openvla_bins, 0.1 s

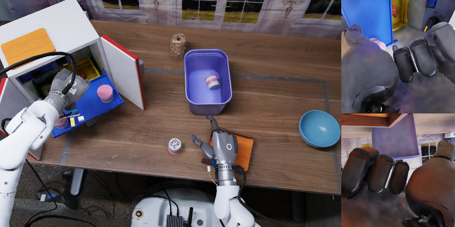R 115 57 1095, -42 -37 83, -57 82 7, 75, tips -67 -120 237, -65 -208 237, -22 -139 132, -6 -145 127, 10 -152 120. L -300 -51 972, -37 17 92, 20 -95 25, 74, tips -62 127 223, -63 214 223, -24 151 121, -4 154 117, 18 153 117. Camera 1118, 0 -45 -90

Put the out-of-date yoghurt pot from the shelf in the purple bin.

128 128 128 128 128 128 208 128 128 128 128 128 128 128 128 128 128 128 128 128 128 128 120 132 125 124 137 117 205 128 128 128 128 128 128 128 128 128 128 128 128 128 128 128
